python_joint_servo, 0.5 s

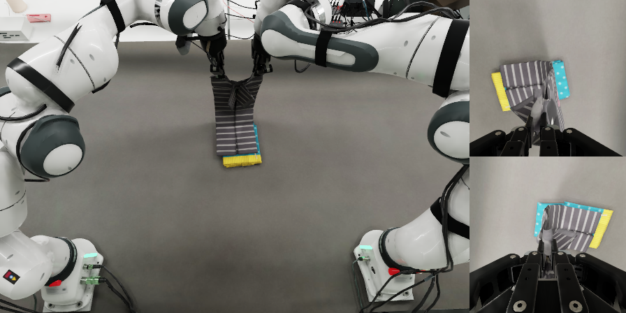R joints 8 25 33 -87 -11 113 119, 550 -102 304, 2 12 -99, -97 -25 -5, 11. L joints -34 38 -10 -61 -3 100 -126, 539 14 310, -9 -14 -99, 99 -10 -7, 11. Camera -66 -7 1043, 39 -2 -92, -3 -100 1
right.servo_j([0.148, 0.440, 0.581, -1.517, -0.194, 1.966, 2.074])
right.gripper.move(0.011)
left.servo_j([-0.596, 0.657, -0.168, -1.072, -0.059, 1.746, -2.192])
left.gripper.move(0.011)

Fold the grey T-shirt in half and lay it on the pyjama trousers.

right.servo_j([0.197, 0.564, 0.536, -1.384, -0.266, 1.961, 2.058])
right.gripper.move(0.000)
left.servo_j([-0.584, 0.759, -0.155, -0.988, -0.034, 1.797, -2.148])
left.gripper.move(0.000)
